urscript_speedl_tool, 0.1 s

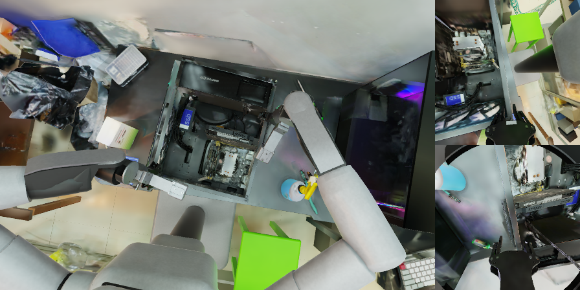R 180 852 133, -3 100 6, -89 -5 45, 51. L -204 852 -56, 13 98 -13, -37 -8 -93, 24. Camera 1028, 0 100 6, 100 0 0

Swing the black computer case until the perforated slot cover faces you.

speedl(in_tool([0.067, -0.038, -0.008, 0.04, 0.11, 0.16]), a=5) # right
rq_move(79) # right
speedl(in_tool([-0.048, -0.021, -0.015, -0.01, -0.07, 0.19]), a=5) # left
rq_move(170) # left
